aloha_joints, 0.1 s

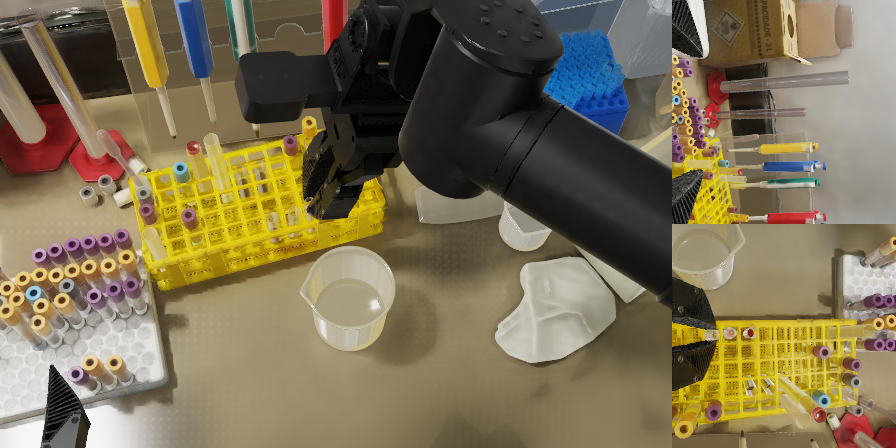R joints -59 -18 62 -72 11 37 76, 533 -35 90, -3 34 -94, 100 9 0, 11. L joints 45 11 9 -149 10 22 -3, 385 234 219, 97 -12 -23, -14 -99 -4, 95. Camera 165 6 833, 41 -7 -91, -16 -99 0
[0.791, 0.195, 0.149, -2.609, 0.182, 0.391, -0.047, 1.00, -1.036, -0.320, 1.085, -1.254, 0.200, 0.647, 1.325, 0.12]

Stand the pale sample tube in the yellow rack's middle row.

[0.791, 0.195, 0.149, -2.609, 0.182, 0.391, -0.047, 1.00, -1.072, -0.332, 1.079, -1.301, 0.199, 0.694, 1.371, 0.04]
